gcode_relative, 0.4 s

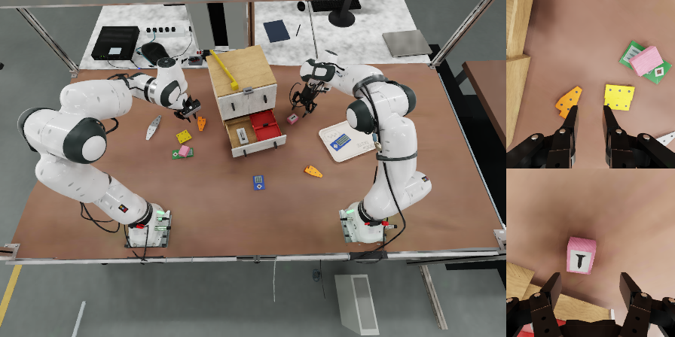R 579 -253 71, -29 32 -90, -67 -74 -5, 71. L 464 317 193, 1 -1 -100, -60 80 -1, 29. Camera -274 -8 1192, 41 1 -91, -1 -100 -2

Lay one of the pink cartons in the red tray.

T1 G91 G1 X3.2 Y2.5 Z-0.2 A-0.1 B2.1 C-3.3 S71.7
T2 G91 G1 X13.5 Y1.1 Z10.7 A0.2 B0.0 C1.6 S28.9
